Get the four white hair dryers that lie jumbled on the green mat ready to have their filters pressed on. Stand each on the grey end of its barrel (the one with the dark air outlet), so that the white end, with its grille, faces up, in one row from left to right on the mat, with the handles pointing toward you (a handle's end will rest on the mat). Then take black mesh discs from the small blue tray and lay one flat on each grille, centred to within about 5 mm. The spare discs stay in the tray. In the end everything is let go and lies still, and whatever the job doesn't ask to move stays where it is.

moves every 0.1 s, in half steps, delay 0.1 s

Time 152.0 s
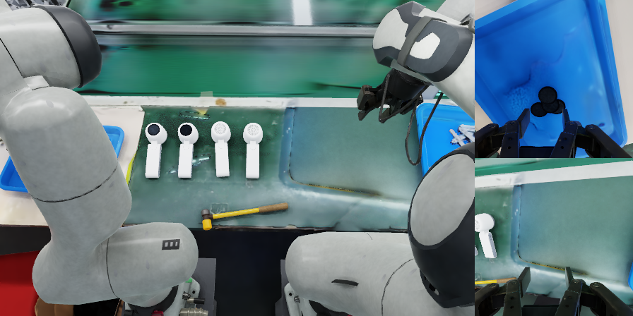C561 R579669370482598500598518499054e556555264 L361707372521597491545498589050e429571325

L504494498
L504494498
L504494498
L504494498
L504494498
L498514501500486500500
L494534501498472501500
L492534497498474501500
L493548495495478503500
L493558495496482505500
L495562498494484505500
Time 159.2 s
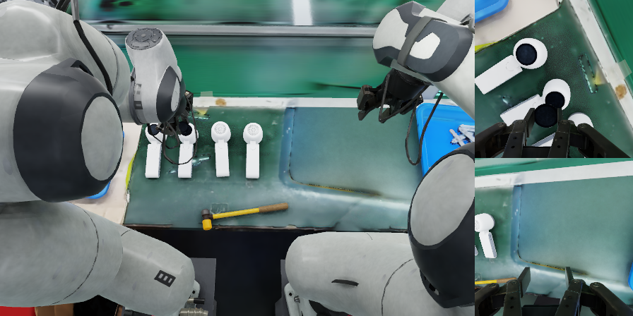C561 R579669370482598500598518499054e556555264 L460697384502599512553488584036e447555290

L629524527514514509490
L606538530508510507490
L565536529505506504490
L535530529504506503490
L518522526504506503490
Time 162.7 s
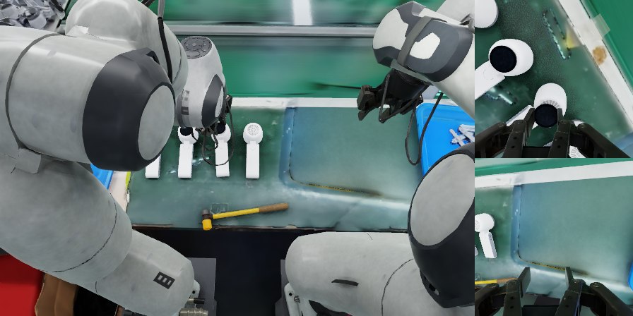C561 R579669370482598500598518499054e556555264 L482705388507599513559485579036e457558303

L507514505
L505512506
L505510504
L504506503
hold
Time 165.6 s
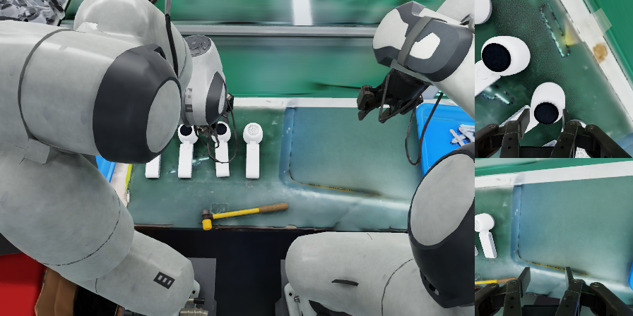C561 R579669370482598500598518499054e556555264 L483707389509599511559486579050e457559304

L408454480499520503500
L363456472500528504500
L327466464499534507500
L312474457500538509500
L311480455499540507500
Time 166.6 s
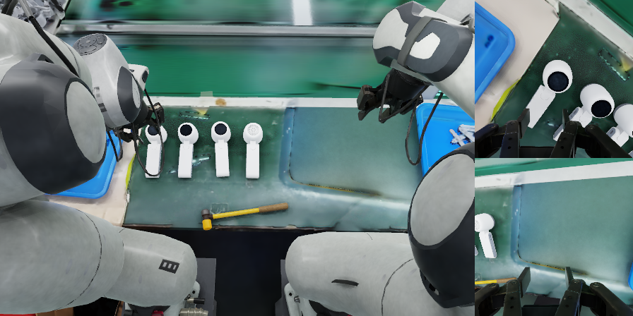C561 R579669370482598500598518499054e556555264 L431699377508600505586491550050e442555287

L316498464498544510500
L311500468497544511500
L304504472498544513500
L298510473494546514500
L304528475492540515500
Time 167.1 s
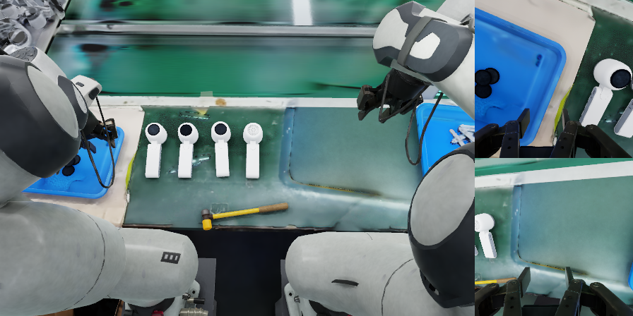C561 R579669370482598500598518499054e556555264 L400698368507600506597492524050e438555286

L308544474491536516500
L339562485489524513500
L363574493489514513500
L400562503490506512500
L429548508490504512500
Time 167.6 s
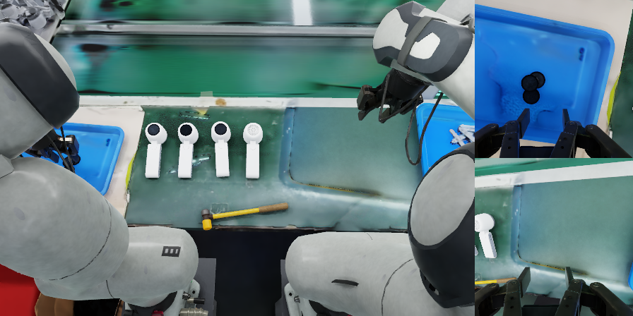C561 R579669370482598500598518499054e556555264 L376703362505600504600495507050e435557296

L450530513494502510500
L461518516497502508500
L463512515499500507500
L464510512499500507500
L468512508499500507500
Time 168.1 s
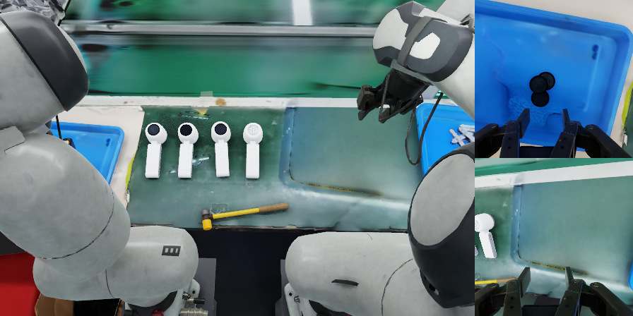C561 R579669370482598500598518499054e556555264 L372706363503600502600497506050e435559304

L477514503
L487514500
L496508500
hold
L503496501
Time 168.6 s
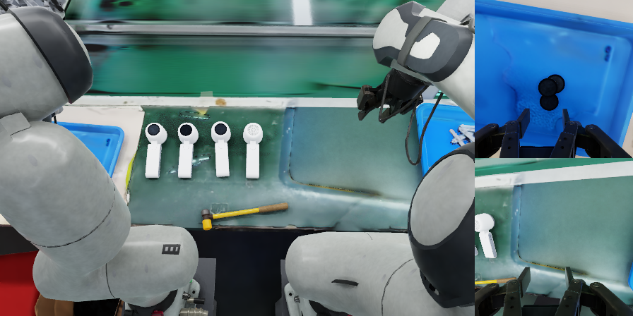C561 R579669370482598500598518499054e556555264 L368708364500600500600500506050e434561308

L503494501
L504494498
L504494498
L504494498
L504494498
L504494500
L504494500
L506516499
L506534499
L505540497
L503552492
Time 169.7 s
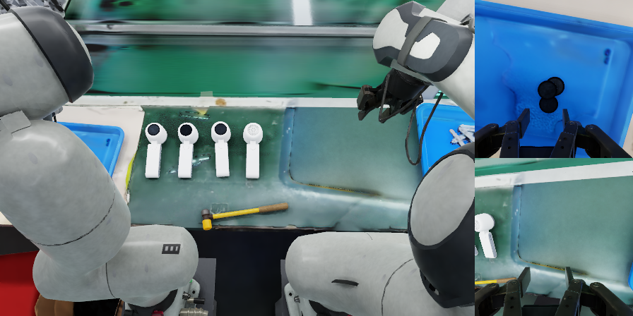C561 R579669370482598500598518499054e556555264 L368709364501600503600499506050e434561309

L499558489494502501500
L497558490494502501500
L496552493492502502500
L493546495495502503500
L492540497
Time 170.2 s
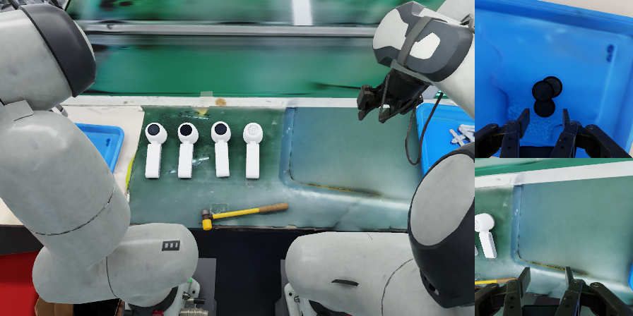C561 R579669370482598500598518499054e556555264 L369715363502600503600498506050e433563313

L493538499
L492536497
L493534499
L491532500
L491530500
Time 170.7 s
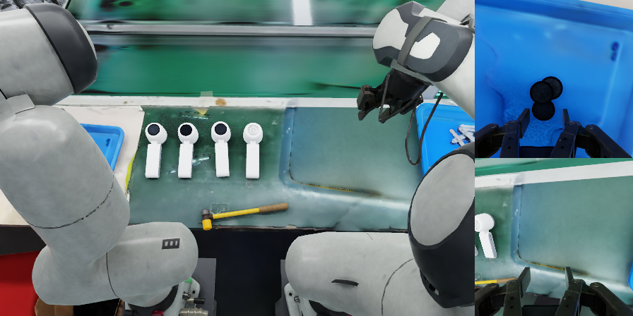C561 R579669370482598500598518499054e556555264 L369718363501600503600499506050e432565316

L491528500
L491526500
L492524502
L492522502
L492520502
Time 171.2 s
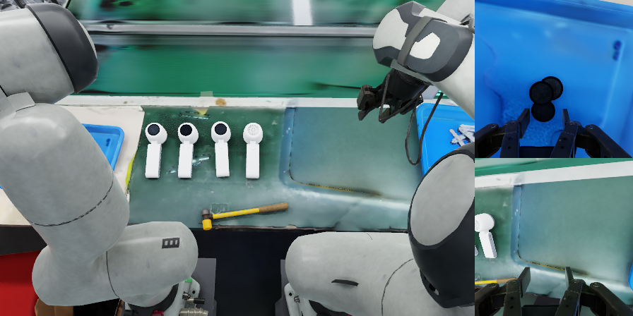C561 R579669370482598500598518499054e556555264 L369720363501600503600499506050e432566317

L492520502
L494516501
L496508500
hold
hold
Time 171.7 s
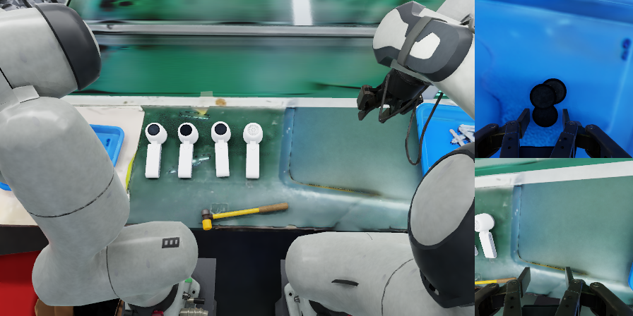C561 R579669370482598500598518499054e556555264 L368722363500600501600500505050e431568320

L502496499
L504496498
L504496498
L504496498
L504496498
L504496498
L504496498
L504496498
L504496498500500500460
L504496498500500500460
L504496498500500500460
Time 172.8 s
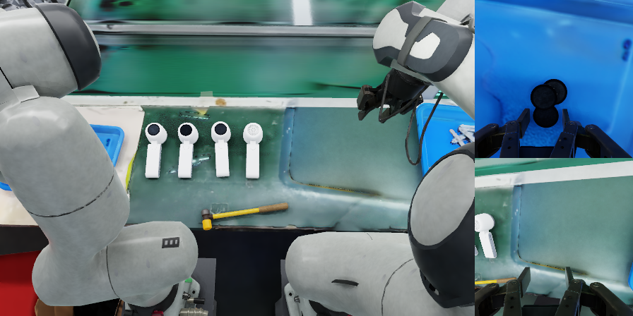C561 R579669370482598500598518499054e556555264 L368722364500600501600500505043e431568320

L502500495499500498465
L502500495497500499465
L502500495499500498465
L502500495
L502500495
L503500496
L503500496
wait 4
L502480499
L502460499
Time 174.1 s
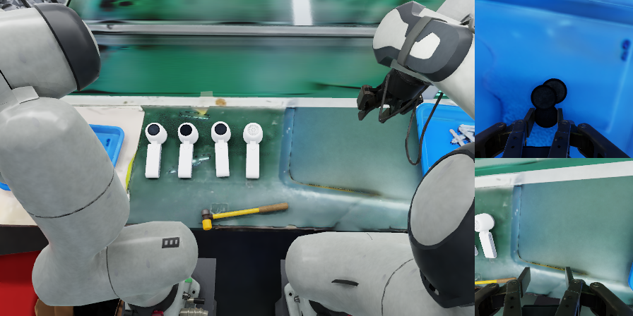C561 R579669370482598500598518499053e556555264 L368722363501600501600499506036e432566318

L511424503
L523392513
L578394527506498503490
L631408538513496502490
L674434542513498500490
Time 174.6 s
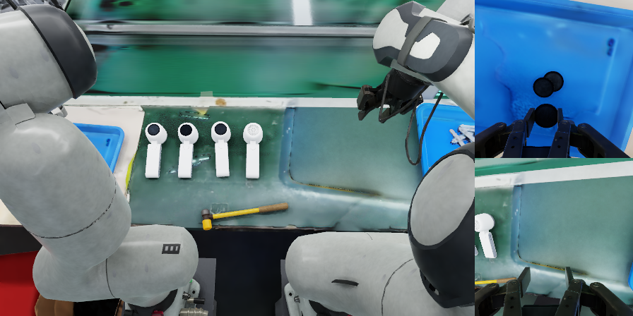C561 R579669370482598500598518499054e556555264 L371711363500600498600500505036e434562309

L693450541515498499490
L690458540515498499490
L686458544516498501490
L681458547517498502490
L678460551518498504490
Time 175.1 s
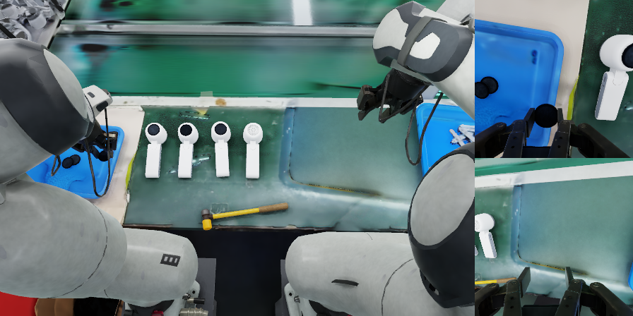C561 R579669370482598500598518499054e556555264 L405704367502600501600498505036e439556290

L678462551518498504490
L678466551517498502490
L678470551517498502490
L678472551517498502490
L683476551516498501490
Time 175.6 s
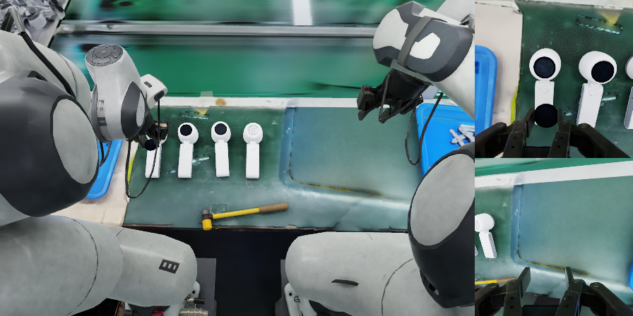C561 R579669370482598500598518499053e556555264 L438700373501600506600499505036e443555283

L684478550518498500490
L687482551517496498490
L690486556514496497490
L692492560513496495490
L696500564512496496490
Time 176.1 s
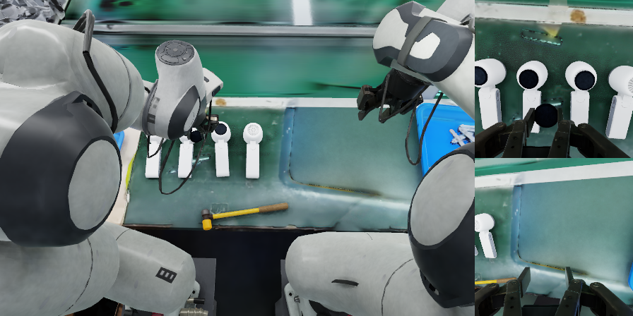C561 R579669370482598500598518499054e556555264 L471696377499599513600500504036e448554284

L689514563510496497490
L681526561508496498490
L654538557505498497490
L633544552
L593538544
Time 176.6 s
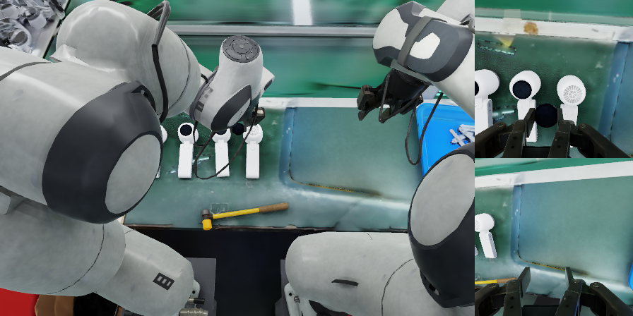C561 R579669370482598500598518499054e556555264 L499696383499599517600500505036e456556293

L564526536505498497490
L545516530505498497490
L536506526507498496490
L534502523506498495490
L536502522506498495490
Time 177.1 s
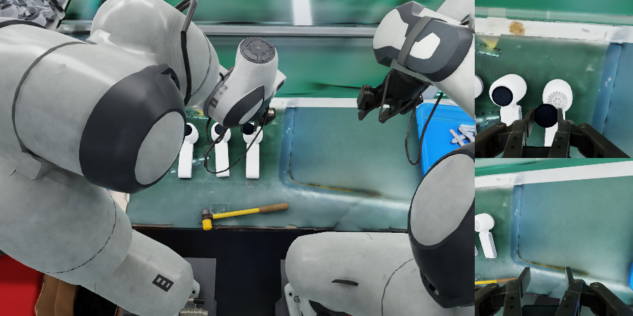C561 R579669370482598500598518499054e556555264 L504700385499599516600501505036e461558301

L532504517
L523508510
L514508506
L506506503
hold
